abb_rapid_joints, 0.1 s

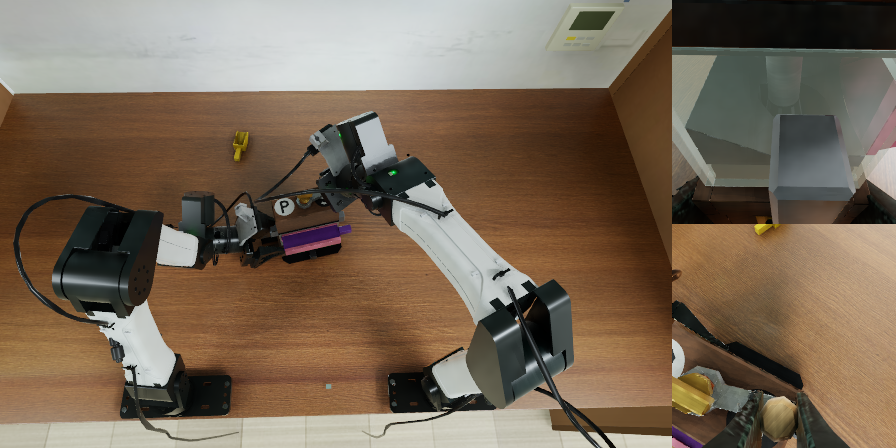R joints 26 87 73 -36 -9 -10, 358 -40 213, 48 42 -77, 64 -77 -2, 16. L joints -7 112 36 25 62 47, 319 67 41, 21 -91 -36, -97 -23 0, 64. Camera -46 -36 878, 43 -2 -90, -2 -100 2
T_ROB_R: MoveAbsJ [25.8,87.4,72.9,-36.0,-9.4,-9.7], vmax, fine, tool0;
T_ROB_R: g_MoveTo 16.2;
T_ROB_L: MoveAbsJ [-6.5,112.1,36.5,25.2,61.8,46.9], vmax, fine, tool0;
T_ROB_L: g_MoveTo 64.0;

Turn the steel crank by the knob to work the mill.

T_ROB_R: MoveAbsJ [26.9,92.6,78.2,-36.0,-8.3,-10.1], vmax, fine, tool0;
T_ROB_R: g_MoveTo 9.3;
T_ROB_L: g_MoveTo 23.5;
